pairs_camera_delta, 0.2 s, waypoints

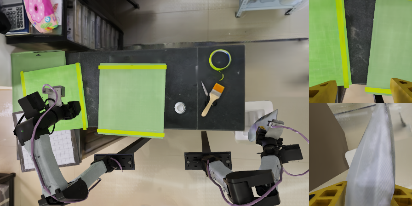R 512 121 1014, 28 -51 81, 96 21 -20, 30. L -352 11 927, 17 -30 94, 97 -10 -21, 58. Camera 1055, -20 2 -98

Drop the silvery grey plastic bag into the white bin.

R: position x=+7 y=-3 z=+28 rotation rx=+9.5 ry=+0.6 rz=-5.5 grip=-2 | L: position x=-10 y=-7 z=+36 rotation rx=-2.5 ry=+0.1 rz=+0.4 grip=-8
